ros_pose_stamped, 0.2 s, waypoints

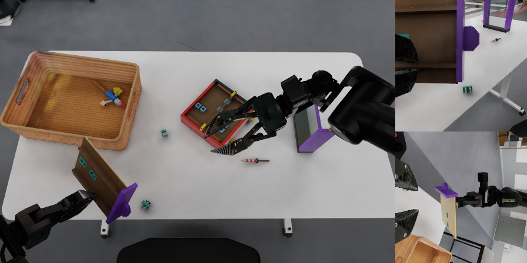R 369 -44 276, -37 86 -35, 89 44 14, 30. L 267 250 148, 57 -59 -57, -40 41 -82, 7. Camera 146 -6 872, 39 -1 -92, 2 -100 2
right_pose: {position: {x: 0.3692, y: -0.0437, z: 0.2762}, orientation: {x: -0.399, y: -0.717, z: -0.350, w: 0.451}}
right_gripper: {position: 0.0303}
left_pose: {position: {x: 0.2668, y: 0.2503, z: 0.1484}, orientation: {x: -0.334, y: 0.821, z: -0.428, w: 0.175}}
left_gripper: {position: 0.0070}

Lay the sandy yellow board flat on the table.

right_pose: {position: {x: 0.3641, y: -0.0199, z: 0.2750}, orientation: {x: -0.380, y: -0.715, z: -0.357, w: 0.466}}
right_gripper: {position: 0.0308}
left_pose: {position: {x: 0.2708, y: 0.2455, z: 0.1519}, orientation: {x: -0.313, y: 0.817, z: -0.446, w: 0.187}}
left_gripper: {position: 0.0000}
